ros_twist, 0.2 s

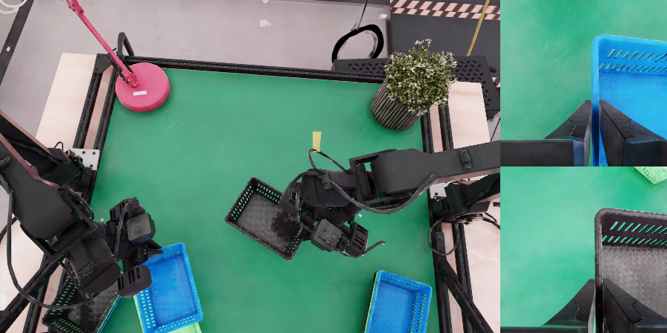R -114 -90 159, -35 40 -85, 44 87 23, 5. L -167 202 140, 0 -54 -84, -89 -38 24, 5. Camera -235 12 878, 34 2 -94, 8 -100 1

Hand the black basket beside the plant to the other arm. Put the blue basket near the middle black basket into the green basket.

right_twist: {linear: {x: -0.069, y: 0.081, z: -0.006}, angular: {x: -0.01, y: 0.00, z: 0.34}}
right_gripper: {position: 0.000}
left_twist: {linear: {x: -0.102, y: 0.013, z: -0.013}, angular: {x: 0.01, y: 0.00, z: 0.11}}
left_gripper: {position: 0.000}
